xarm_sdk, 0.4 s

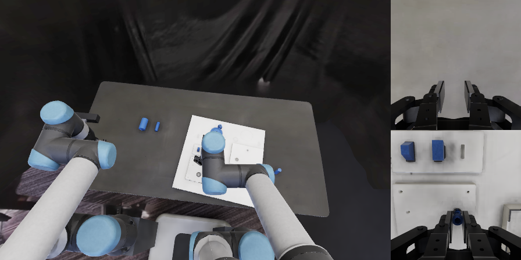R 305 -88 51, 1 0 -100, -13 -99 0, 12. L 310 381 140, 0 -1 -100, 0 -100 1, 25. Camera 40 -42 951, 44 3 -90, 10 -100 2
right.set_servo_cartesian([305.4, -88.0, 51.3, 179.8, -0.4, -7.4])
right.set_gripper_position(115)
left.set_servo_cartesian([309.8, 381.3, 139.8, 179.6, 0.2, 0.0])
left.set_gripper_position(251)

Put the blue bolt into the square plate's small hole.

right.set_servo_cartesian([305.4, -88.0, 47.3, 179.9, -0.5, -7.4])
right.set_gripper_position(1)
left.set_servo_cartesian([309.7, 381.1, 139.8, 179.6, 0.2, 0.1])
left.set_gripper_position(250)
